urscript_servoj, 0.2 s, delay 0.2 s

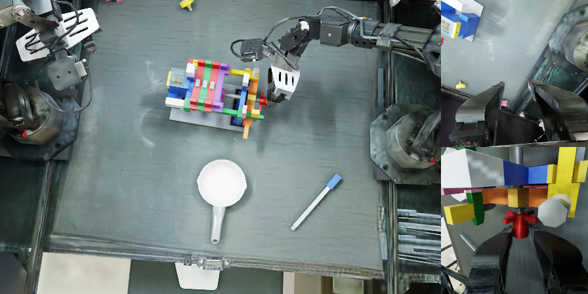R joints -30 8 26 37 60 -40, 71 -110 94, -44 27 -85, 87 -8 -48, 20. L joints 22 -36 26 0 91 86, 84 291 262, 5 -11 -99, -43 89 -12, 31. Camera -272 -11 1031, 23 1 -97, 7 -100 0
servoj([-0.5226, 0.1338, 0.4577, 0.6543, 1.0447, -0.7060]) # right
rq_move(175) # right
servoj([0.3792, -0.6222, 0.4600, 0.0069, 1.5958, 1.4951]) # left
rq_move(129) # left

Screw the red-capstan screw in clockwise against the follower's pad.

servoj([-0.6552, 0.2870, 0.4076, 0.8859, 1.2671, -0.8867]) # right
rq_move(255) # right
rq_move(128) # left
